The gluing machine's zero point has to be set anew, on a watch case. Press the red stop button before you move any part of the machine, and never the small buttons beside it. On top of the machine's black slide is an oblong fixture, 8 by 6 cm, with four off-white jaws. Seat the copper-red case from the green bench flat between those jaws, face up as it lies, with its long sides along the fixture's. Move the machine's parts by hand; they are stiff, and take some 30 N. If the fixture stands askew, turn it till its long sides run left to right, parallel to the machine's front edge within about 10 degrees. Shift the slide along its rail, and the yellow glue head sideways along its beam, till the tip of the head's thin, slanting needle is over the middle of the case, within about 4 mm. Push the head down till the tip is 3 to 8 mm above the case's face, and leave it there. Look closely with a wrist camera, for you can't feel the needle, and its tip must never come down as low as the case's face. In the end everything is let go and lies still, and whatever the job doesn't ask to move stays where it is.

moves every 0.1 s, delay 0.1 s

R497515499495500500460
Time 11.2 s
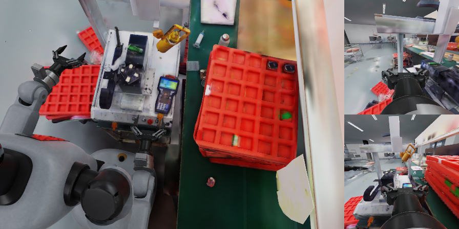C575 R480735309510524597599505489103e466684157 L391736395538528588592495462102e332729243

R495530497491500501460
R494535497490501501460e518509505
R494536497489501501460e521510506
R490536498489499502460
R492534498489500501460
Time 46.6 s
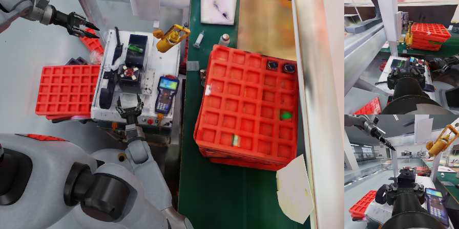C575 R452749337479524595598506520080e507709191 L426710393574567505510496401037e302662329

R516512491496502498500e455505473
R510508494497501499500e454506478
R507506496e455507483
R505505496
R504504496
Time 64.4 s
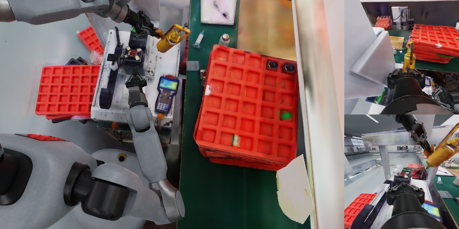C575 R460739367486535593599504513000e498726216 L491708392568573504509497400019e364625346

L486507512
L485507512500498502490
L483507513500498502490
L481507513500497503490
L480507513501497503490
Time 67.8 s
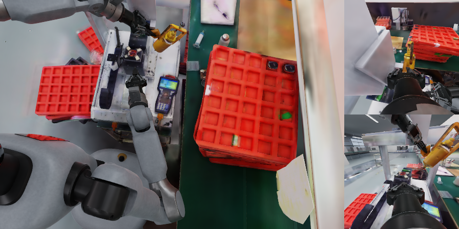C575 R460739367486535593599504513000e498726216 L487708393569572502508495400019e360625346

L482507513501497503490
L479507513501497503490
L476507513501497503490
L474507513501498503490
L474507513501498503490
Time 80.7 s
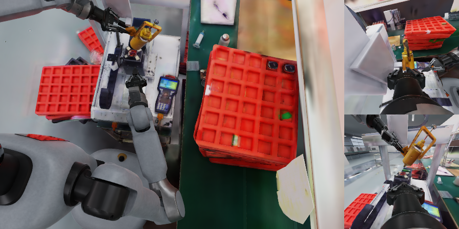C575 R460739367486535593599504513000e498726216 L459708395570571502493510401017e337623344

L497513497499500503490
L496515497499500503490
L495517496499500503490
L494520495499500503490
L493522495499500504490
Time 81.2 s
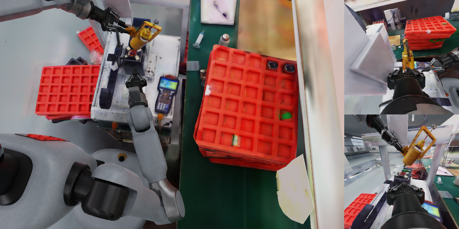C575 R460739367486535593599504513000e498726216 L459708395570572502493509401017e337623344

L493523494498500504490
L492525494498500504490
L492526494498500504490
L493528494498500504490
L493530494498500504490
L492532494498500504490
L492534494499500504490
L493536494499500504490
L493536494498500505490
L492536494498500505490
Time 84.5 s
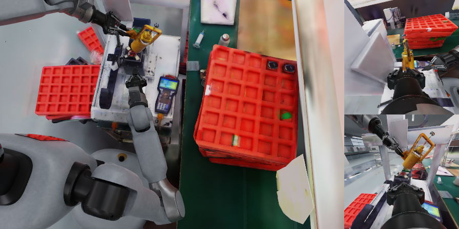C575 R460739367486535593599504513000e498726216 L459713395570571502493509401017e337627345

L499503502
L495505504501499501490
L493506506
L491507507501498502490
L488508508501498503490
L486509509501497503490
L484510510501497503490
L483510511501497503490
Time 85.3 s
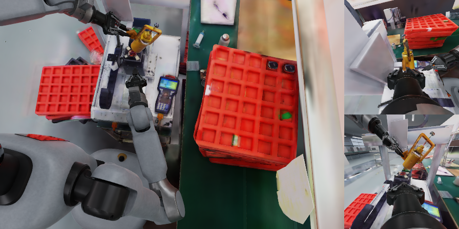C575 R460739367486535593599504513000e498726216 L459713395570571502493510401017e337627345

L482510511501497503490
L481510511501497503490
L480510511501497503490
L479510512500498504490
L480510511500498504490
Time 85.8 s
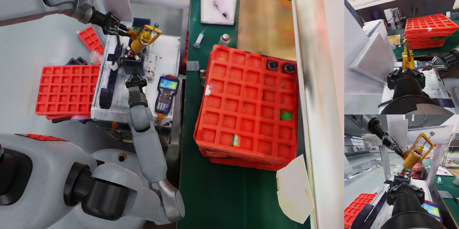C575 R460739367486535593599504513000e498726216 L459713395570571503493510401017e336627344

L482510511501497504490e493504499
L487508509501498503490
L490507507
L492506506500498501490
L492506506
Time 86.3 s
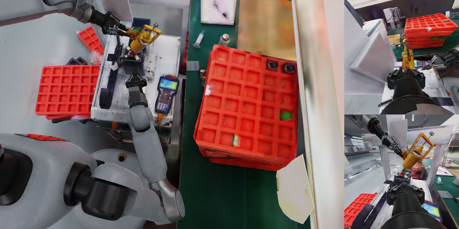C575 R460739367486535593599504513000e498726216 L458714395570571502493510401017e336628344

L495505504501499501490
L497504503
L499503502501500501490
L501502500
L501502501
L501502501
L501502501
L501502501
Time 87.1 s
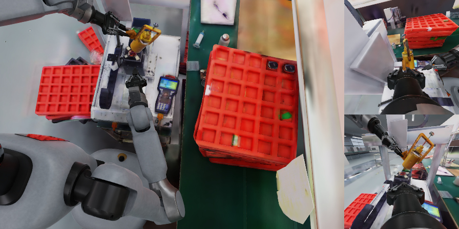C575 R460739367486535593599504513000e498726216 L458714395570572503493510401017e336628344

L501502501
L501502501
L501502501
L501502501
L501502501
L501502501
L501502501
L501502501
L501502501
L500505500
L499508499500501501490
L498511498499501502490
L497514497
L496517497499500503490
L495520496499500503490
L494522495499500503490
L494524495499500504490
L493526494498500504490
L493527494498500504490
L493528494499500504490
L493529494499500504490
L493529494499500504490
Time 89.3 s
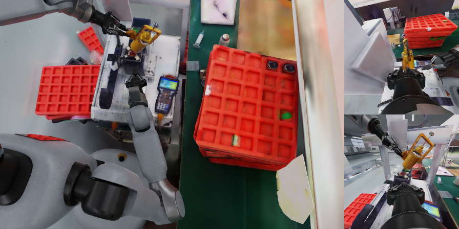C575 R460738367486535593599504513000e498726216 L458714395570572501493509401017e336628345

L493529494499500504490
L493528494499500504490
L493528494499500504490
L495520496499500503490
L497514498500500502490
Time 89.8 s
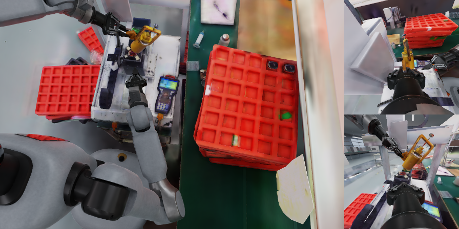C575 R460738367486535593599504513000e498726216 L458715395570572502493509401017e336629345

L500507499501500501490
L502500501501500500490
L502501501e498506501
L501502501e498506501
L501502501
L501502501
L501502501
L501502501
L501502501
L501502501
L501502501
L501502501
L501502501
L501502501
L501502501
R500500500500500500540 L501502501501500500520
R500500500500500500540 L501502501501500500520
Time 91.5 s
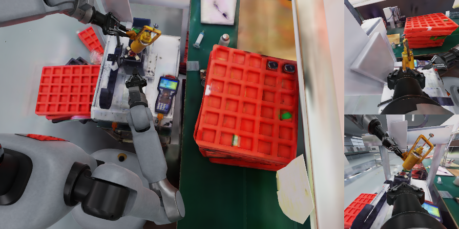C575 R460738367486535593599504513004e498726216 L458715395569572502493510401018e336630345

R501500500500500500540 L501502500501500500517
R500500500500500500532 L500500500500500500505
R500500500500500500520
R500500500500500500510
hold
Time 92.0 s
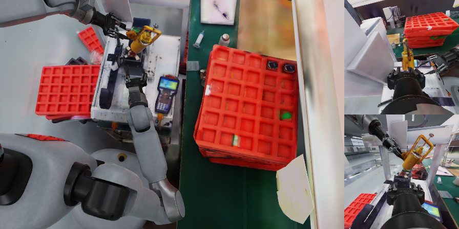C575 R460739367486535593599504513060e499725215 L459715395569572502493510401035e335630345

hold
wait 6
R501497492 L493494499
R503494484 L487487499
R504492481 L480479500
R503493484e514488486 L479478498
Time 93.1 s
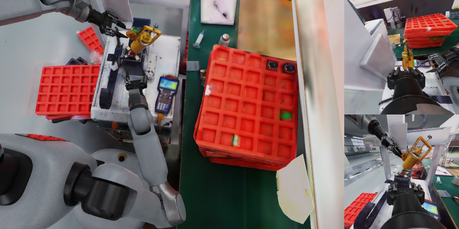C575 R460737363486535593599504513060e500724213 L455712395570572502493510401035e332628344

R502494487e516489491 L482482498
R500498493 L487486497
R498500497 L489489497
L490491498e488500495
Re510495502 L491493499e490502496
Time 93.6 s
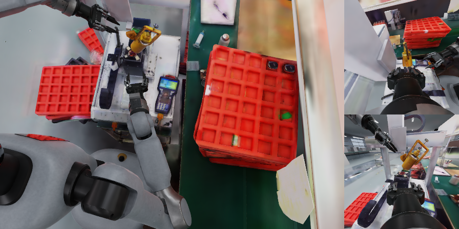C575 R461735359487535593599504513060e504721209 L447703395570572503493510401035e325624340

Re513494503 L494494498
L495495498
L495494498
L495494499
Re513494505 L495495499
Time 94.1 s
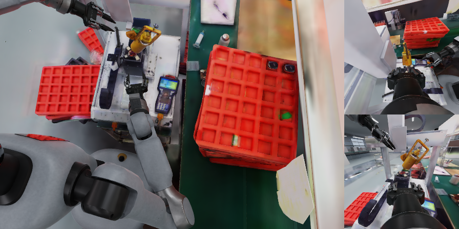C575 R461735359486535593599504513060e506719210 L444701395570572502493510401035e322624339

Re515493505 L496496499
L498498499
hold
hold
hold
hold
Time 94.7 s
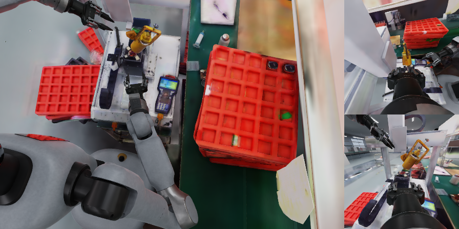C575 R461735359486535593599504513060e509718211 L443699395570572502493510401035e321624338

hold
hold
hold
hold
hold
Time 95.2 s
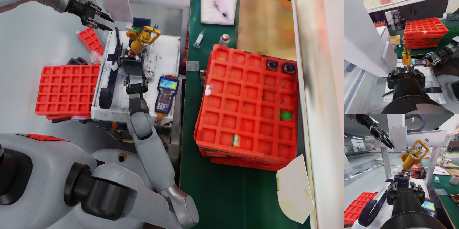C575 R461735359486535593599504513060e510718211 L443699394570572502493510401035e321624338

hold
hold
hold
hold
hold
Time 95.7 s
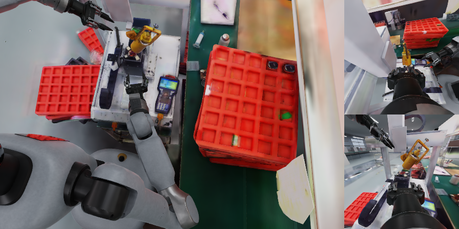C575 R461735359486535593599504513060e510718211 L443699394570572502493510401035e321624338

hold
hold
hold
hold
hold
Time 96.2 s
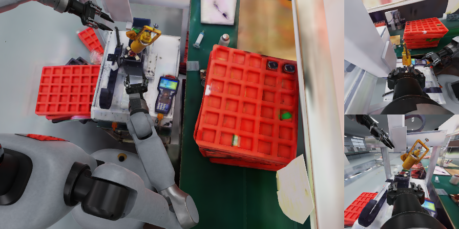C575 R461735359486535593599504513060e510718211 L443699394570572502493510401036e321624338

done
